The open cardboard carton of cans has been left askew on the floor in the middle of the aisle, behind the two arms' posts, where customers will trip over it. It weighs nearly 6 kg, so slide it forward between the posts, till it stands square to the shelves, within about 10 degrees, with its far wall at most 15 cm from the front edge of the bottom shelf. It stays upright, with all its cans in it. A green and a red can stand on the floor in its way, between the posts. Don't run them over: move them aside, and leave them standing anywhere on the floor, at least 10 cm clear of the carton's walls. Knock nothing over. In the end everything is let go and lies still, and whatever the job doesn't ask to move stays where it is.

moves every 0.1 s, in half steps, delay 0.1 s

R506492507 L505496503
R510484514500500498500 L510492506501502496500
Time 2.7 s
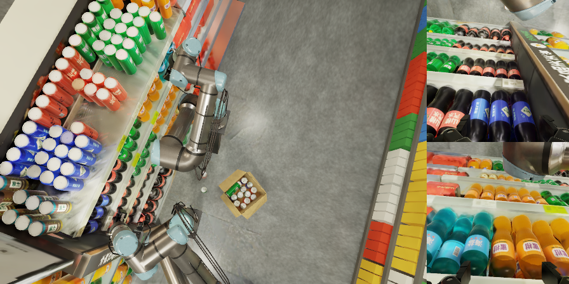C577 R442808411452587513473500404087 L392810226455589512475501403088

R515476521499500496500 L513488509
R519472526499500494500 L515482513500502494500
R522470530499500494500 L518482514500502494500
R522468532499500494500 L518482514500502492500
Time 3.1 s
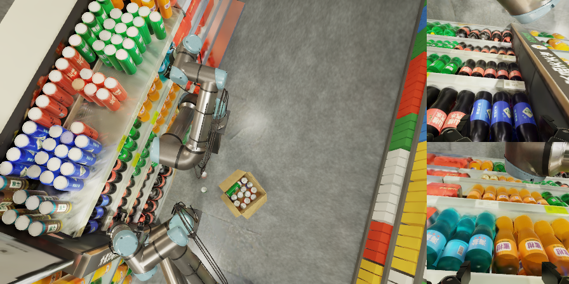C577 R444806413453587513473500404087 L394809227457589513474502403088

R522468532499500494500 L518482514502502491500
R522470530499500494500 L518484514502502493500
R522470530499500494500 L518484514502502493500
R522470530499500494500 L518484514500502494500
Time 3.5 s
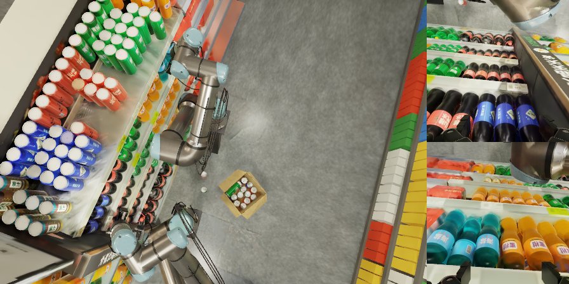C577 R446802417455589513473500404087 L396807228460591514474503404088

R522468530499500494500 L518482514500502494500
R522468530499500494500 L518482514500504494500
R522466532497500495500 L518482514500504492500
R522466532496500493500 L518482514500504492500
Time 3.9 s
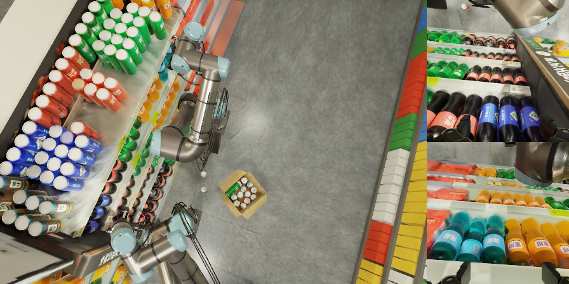C577 R449798420458590512473500404087 L398805230462591514473504404088

R524466531496500493500 L518482514502502491500
R521470528499500494500 L516484515500502494500
R521470528499500494500 L516484515502502493500
R521470528 L518484514500502494500
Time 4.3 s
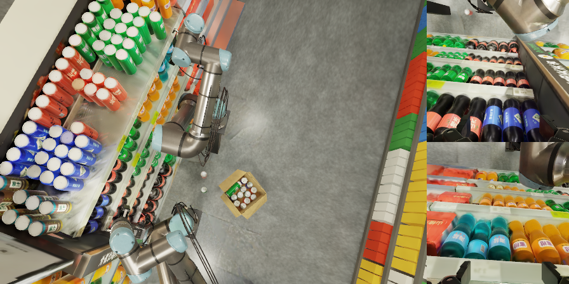C577 R452794424460591511473500404087 L400803232466593515472505404088

R522470530499500494500 L518482514500502494500
R522468532499500494500 L518482514500502494500
R522468532499500494500 L518482514500502494500
R522468532499500494500 L518482514502502491500
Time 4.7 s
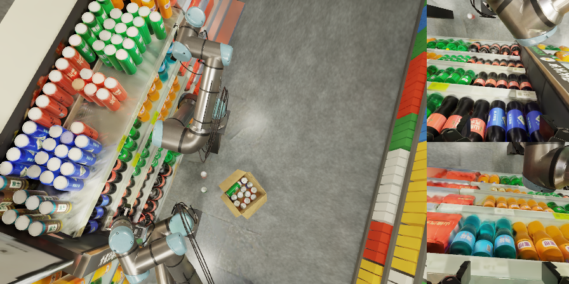C577 R454791427462592511473500404087 L402801233468593516471506404088

R522468532499500494500 L518482516502502491500
R521470528497500495500 L518484514502502493500
R521470528497500495500 L518484514500502494500
R521470528497500495500 L518482514500502494500
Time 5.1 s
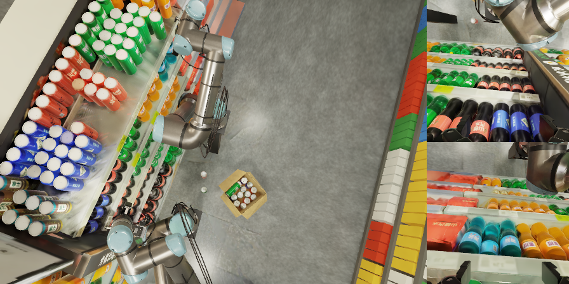C577 R457787431464593510473500404087 L404799235471594517471508405088

R521470528499500494500 L518482514500504494500
R522468530499500494500 L518482514500504492500
R522468530499500494500 L518482514500504492500
R522468530499500494500 L518482514502502491500
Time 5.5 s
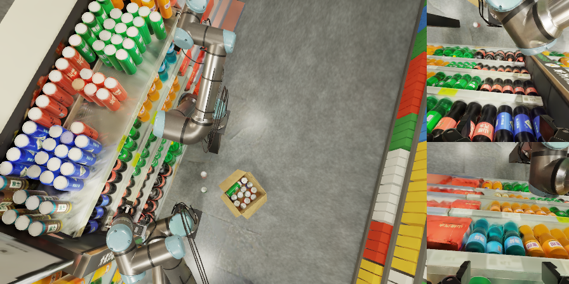C577 R459783434466594509473500404087 L406797236474595517470509405088

R522468532496500493500 L518482514502502493500
R521470528497500495500 L517484512502502493500
R521470528497500495500 L518484514500502494500
R521470528499500494500 L518484514500502494500
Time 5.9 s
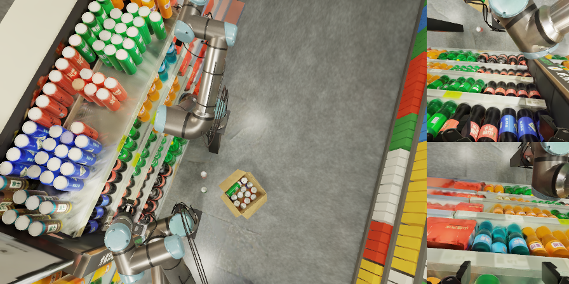C577 R462779438469595509473500404087 L409795238477596518469511406088

R522468530499500494500 L518482514500502494500
R522468530499500494500 L518482514500502494500
R522468532499500494500 L518482514500502492500
R522468530499500494500 L520482516500502492500
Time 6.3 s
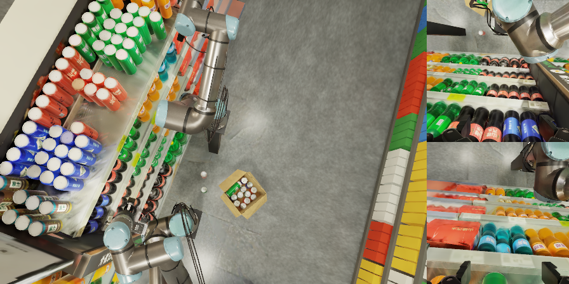C577 R464776441471595508473500404087 L411793240480596519469512406088

R522468530499500494500 L518482516502504491500
R521470528499500494500 L518482514502502493500
R519472526497500495500 L515484513500502494500
R518474524 L515486511501502496500
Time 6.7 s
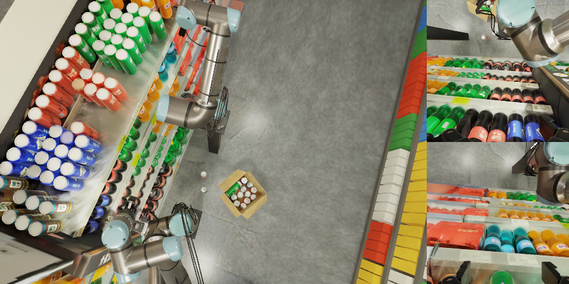C577 R467772445473596508473500404087 L413791241484597520468514406088

R516476523497500495500 L513486511501502496500
R515478521 L513488511
R515480519 L513488509501502496500
R513482517 L511490510
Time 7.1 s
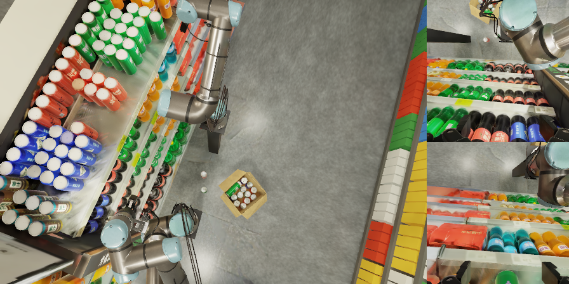C577 R469769447475597507473499404087 L415789242485597520468514406088

R512484516499500496500 L510490508501502496500
R512486514 L508492508
R509488512 L508492506
R509488510 L508492506499502496500
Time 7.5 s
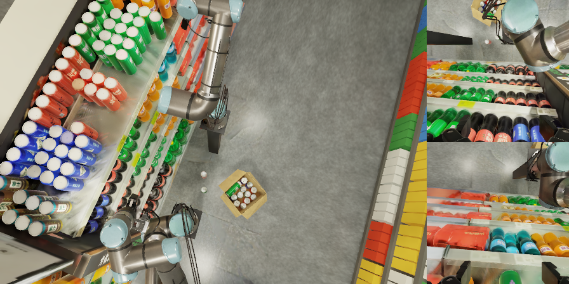C577 R470767449476597506473499404087 L416788243487597520467515407088

R507490511 L507494504
R506490509 L505494505
R506492509500500498500 L505494505
R506492509 L503494503
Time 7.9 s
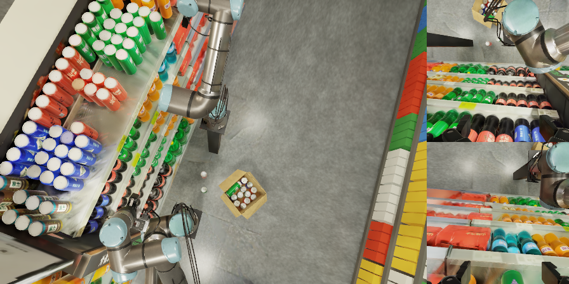C577 R471766450477597506473500404087 L417788244488597520467515407088

R506494507 L503494503501500498500
R506494507 L503496503
R503494505 L503496503
R503494505 L503496505
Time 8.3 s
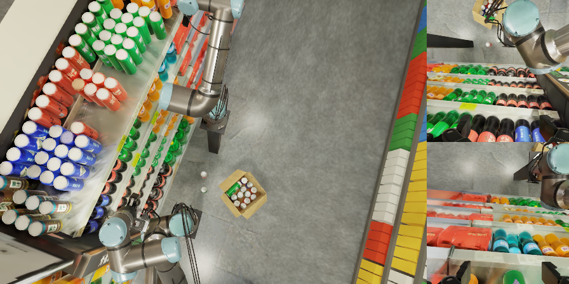C577 R472765451477597506473500404087 L417787244489597520467516407088

R503494505500500498500 L503496505
R505494505 L503496505
R505494505 L503496503
R505494505 L502496501
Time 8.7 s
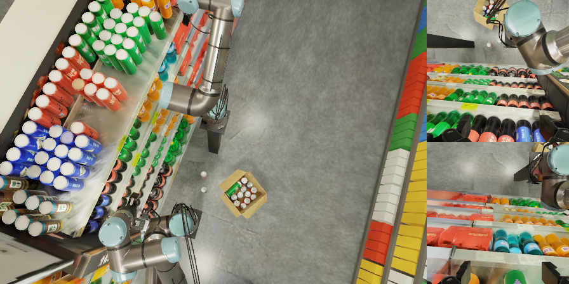C577 R472764452478597506473500404087 L418787245489597521467516407088

R503494505 L502496501500500498500
R503496505 L504494501
R503496505 L502496501
R503498503 L502498501
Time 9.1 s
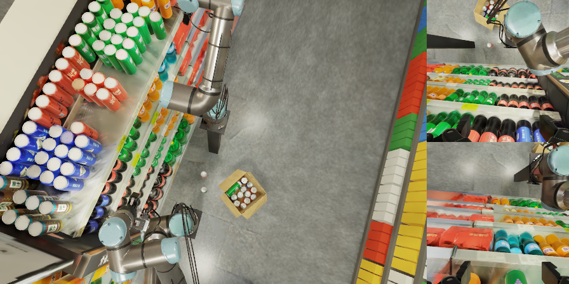C577 R473763452478597506473500404087 L418786245490597521467516407088

R503498503
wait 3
L499506513498502499500
L497522546491508498500
L497552596481516499500
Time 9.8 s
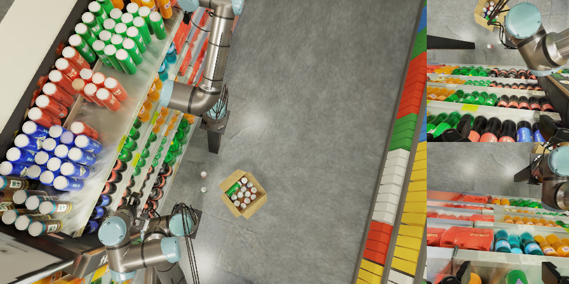C577 R473763453478597506473500404087 L418786245490597520467516407088

L501596652468528498500
L513646703454538497500
L513628670460532497500
L531672690452540497500
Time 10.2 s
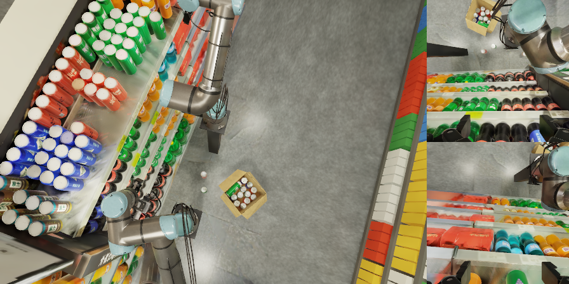C577 R473763453478597506473500404087 L418796261493599510458506409088

L553720699442548498500
L549686657452540497500
L572740657442548500500
L559684607457536500500
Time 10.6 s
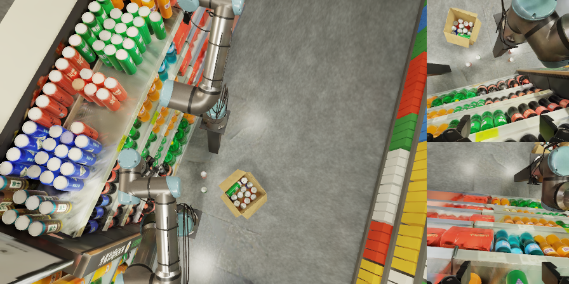C577 R473763453478597506473500404087 L423818284494599489443488419088

L580738600445544501500
L562684567457534502500
L581742554445544503500
L564688534458534504500
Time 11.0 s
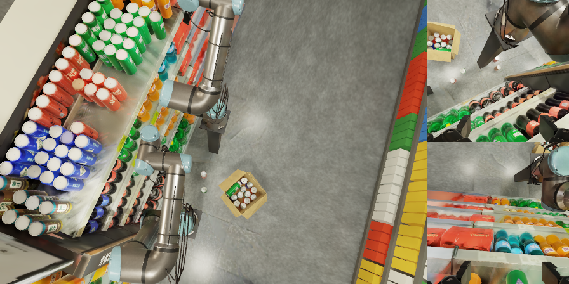C577 R473763453478597506473500404087 L432846298490594468429471436088

L579740509446544505500
L582774474434552510500
L567726469446544507500
L559742432439548511500
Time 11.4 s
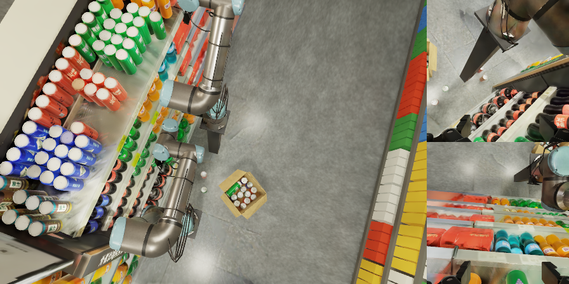C577 R473763453478597506473500404087 L440871300482586452421458455088

L545736398435550514500
L529684410449540511500
L516676389448540513500
L498656377448538513500
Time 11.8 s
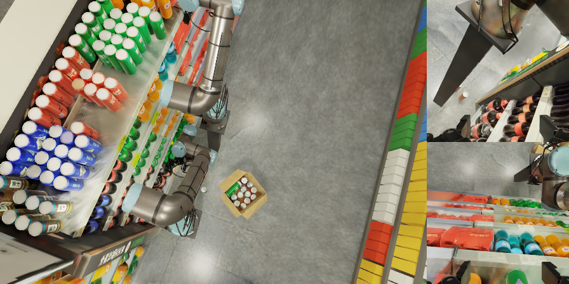C577 R473763453478597506473500404087 L447898291468571437417447482088

L487638371450538514500
L478614378454534513500
L478580402466526511500
L482550434477518508500
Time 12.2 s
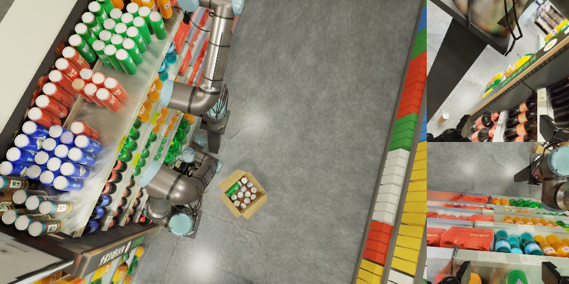C577 R473763453478597506473500404087 L446916276454555430419441507088

L488528462487510505500
L493514479495506503500
L496506491
L497502495
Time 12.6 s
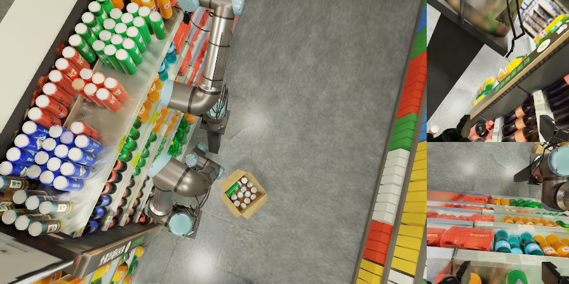C577 R473763453478597506473500404087 L444920270449549429422440515088

hold
hold
L503504503
L513516517501502496500
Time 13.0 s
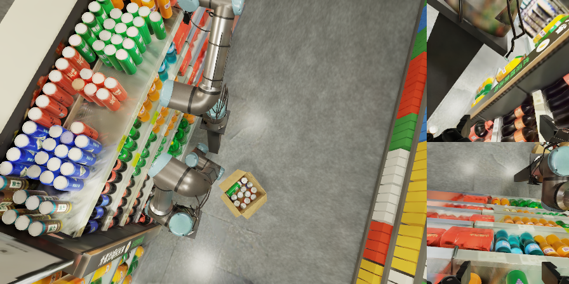C577 R473763453478597506473500404087 L444920270448548429422440516088

L527538535500504494500
L547564558503506489500
L567594580504510484500
L586626598505512480500
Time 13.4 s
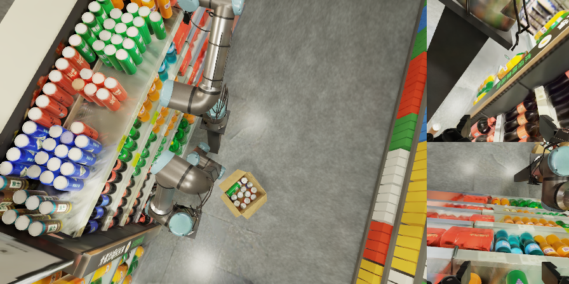C577 R473763453478597506473500404087 L447924273448550430421441517088

L605660614506516476500
L619694623508518473500
L596660596505514478500
L604686596506516476500
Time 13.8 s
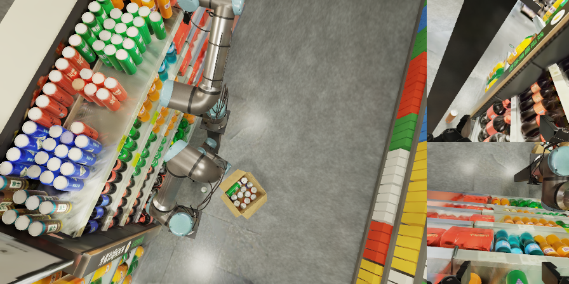C577 R473763453478597506473500404087 L458942286449556435417448520088

L612714594506518474500
L590676572505516478500
L601714574506518474500
L606748569507522471500
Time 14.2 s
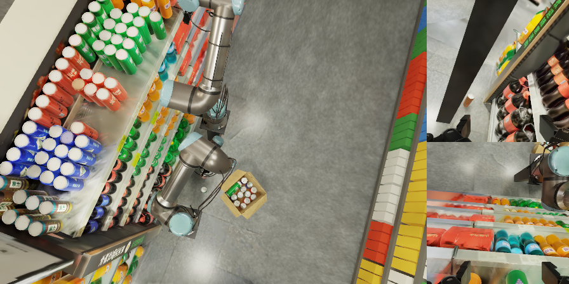C577 R473763453478597506473500404087 L470965297450563440414456525088

L585704551506518476500
L590742546507522471500
L589772534507524469500
L570722524506520476500
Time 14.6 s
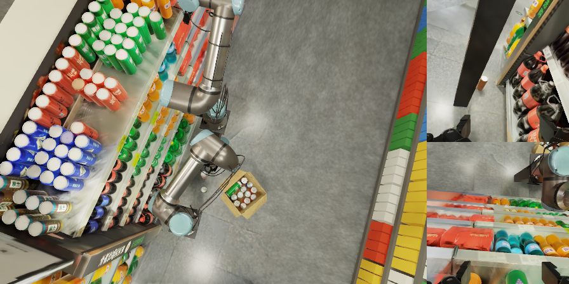C577 R473763453478597506473500404087 L483995304453570447412465532088

L568756510507524471500
L560778493507526469500
L545726491506522474500
L537750476505524472500
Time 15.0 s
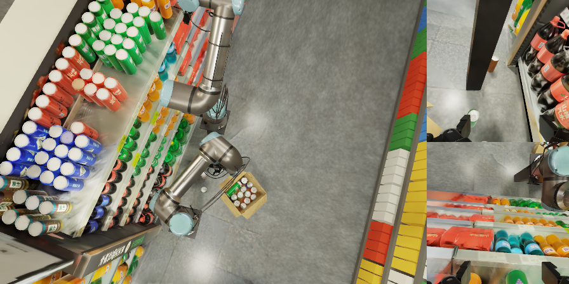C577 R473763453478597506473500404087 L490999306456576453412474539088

L527764458507526469500
L518710463504522476500
L508726449506524474500
L494732434506526474500
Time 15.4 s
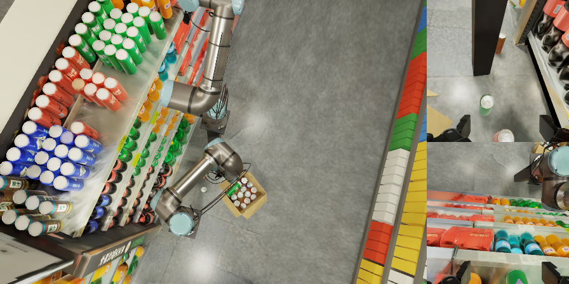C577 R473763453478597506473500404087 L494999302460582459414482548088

L480742418507528471500
L479690433504522476500
L467682426504524476500
L458668422504522476500
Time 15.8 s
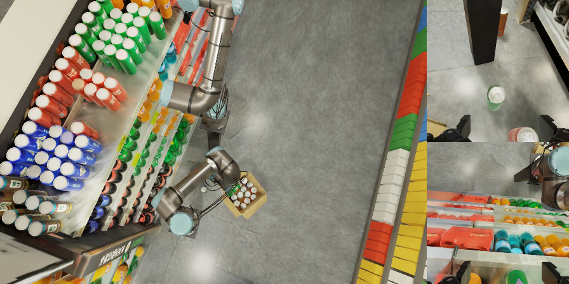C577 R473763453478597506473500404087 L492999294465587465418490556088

L450662415505524478500
L446650415505522478500
L445628421505520480500
L453602433504516484500
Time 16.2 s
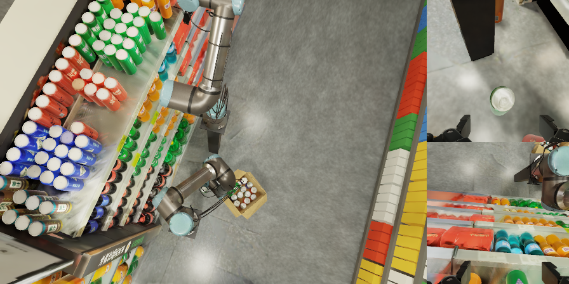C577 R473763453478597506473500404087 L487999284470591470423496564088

L463572451503512487500
L478544470502508491500
L488526484501504496500
L496512493
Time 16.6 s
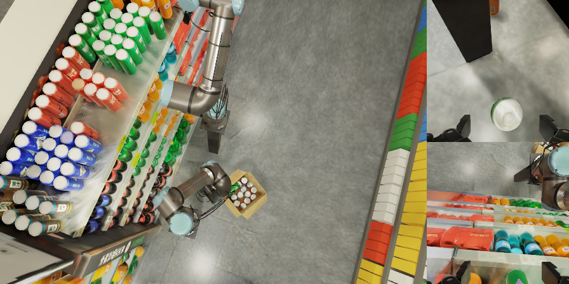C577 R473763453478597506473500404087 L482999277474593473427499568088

L500506498
hold
hold
hold
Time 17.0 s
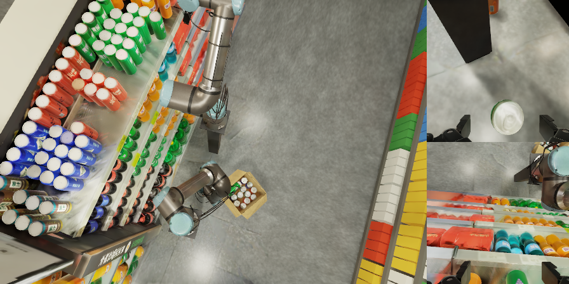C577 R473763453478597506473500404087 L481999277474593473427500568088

L498512500
L494524500
L489534499
L485540498
L485540498
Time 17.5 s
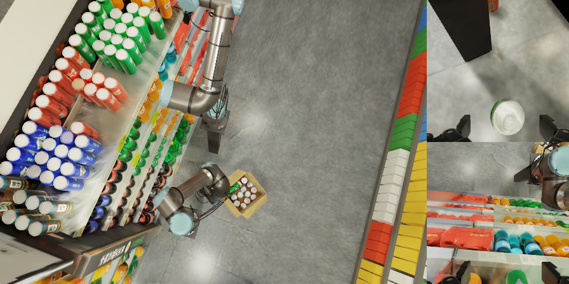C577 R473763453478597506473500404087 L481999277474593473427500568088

L487542499
L492544500
L494546500
L496548499
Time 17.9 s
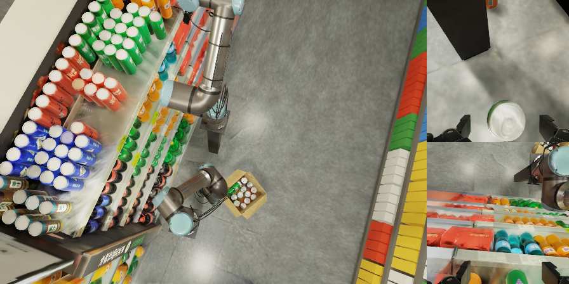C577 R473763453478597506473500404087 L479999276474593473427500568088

L498548499
L498538500
L498534500
L498530500
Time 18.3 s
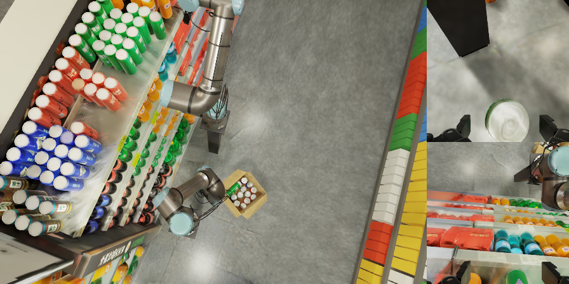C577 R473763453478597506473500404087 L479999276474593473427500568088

L498524500
L498520500
L498514500500500498460
L498508500500500498460
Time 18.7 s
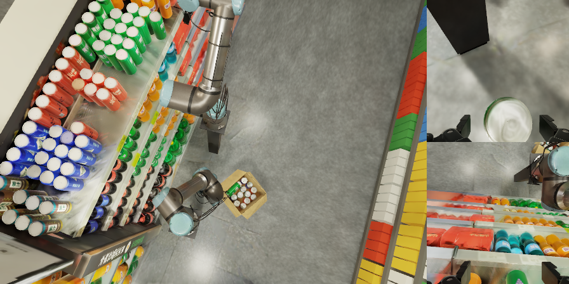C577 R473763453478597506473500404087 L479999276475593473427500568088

L498504500500500498460
hold
L498500499498500500460
L500500500500500500460
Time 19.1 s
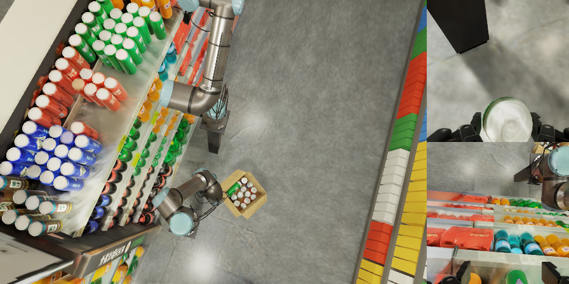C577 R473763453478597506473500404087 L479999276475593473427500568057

L500500500500500500460
L500500498500500500460
L500500498500500500460
hold
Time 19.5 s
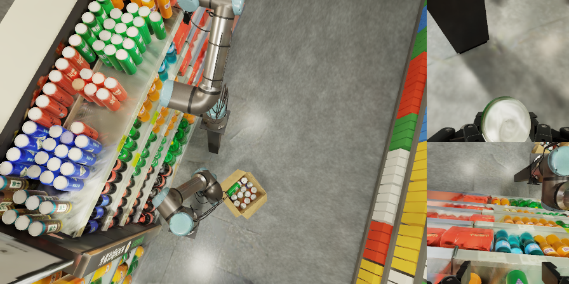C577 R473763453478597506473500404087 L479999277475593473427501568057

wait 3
L507480471500506500490
L517460444500512500490
L525440418500518502490
L534428405500520500490
L536420396500522500490
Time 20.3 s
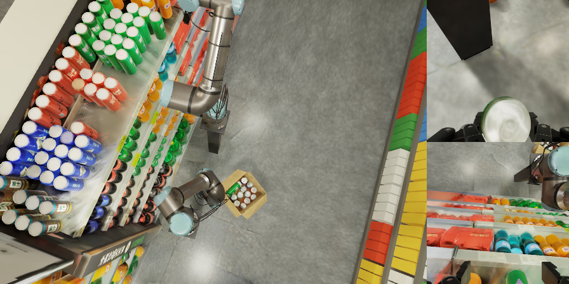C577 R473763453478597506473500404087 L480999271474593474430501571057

L535416392500522500490
L527434417500518500490
L519454444500512500490
L513472468500506500490
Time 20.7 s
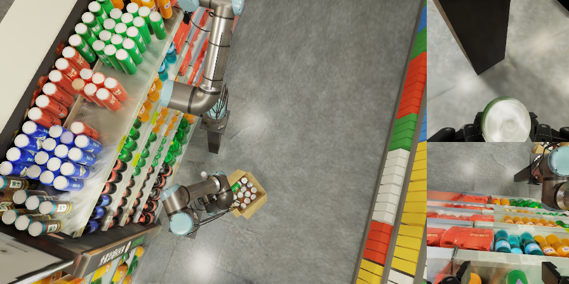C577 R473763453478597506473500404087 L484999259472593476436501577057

L509486485
L506492492
L503496497
L504498499
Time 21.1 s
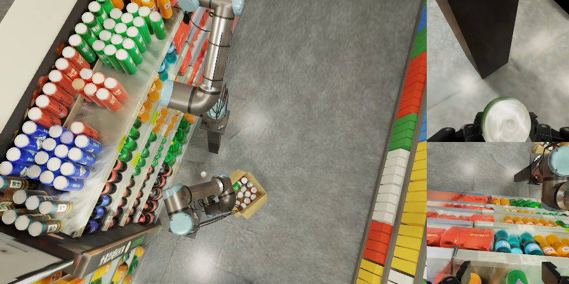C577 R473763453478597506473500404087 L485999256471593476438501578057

hold
hold
hold
L503502497500502500490
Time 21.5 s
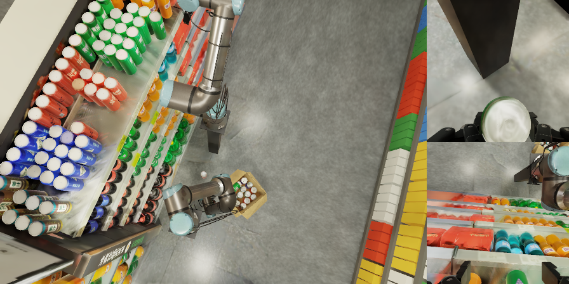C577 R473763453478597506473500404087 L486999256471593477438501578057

L519508485500506500490
L538514464500512500490
L558522436502518500490
L570530407502524500490
L577534380502528500490
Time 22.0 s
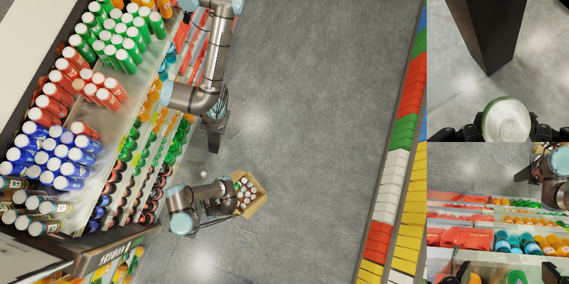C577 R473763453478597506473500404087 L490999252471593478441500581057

L574536358500532500490
L561536345500532500490
L543534341500532502490
L525530350499530502490
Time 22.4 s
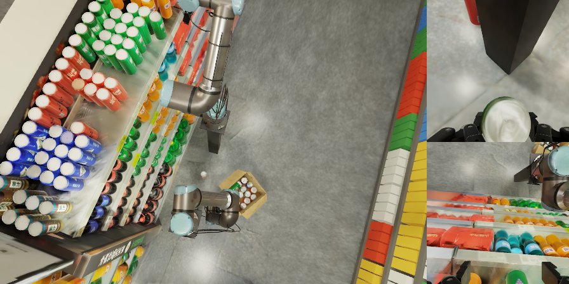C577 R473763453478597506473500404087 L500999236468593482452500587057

L510526368499526502490
L500518401499520502490
L496512435500514502490
L495508462500508502490
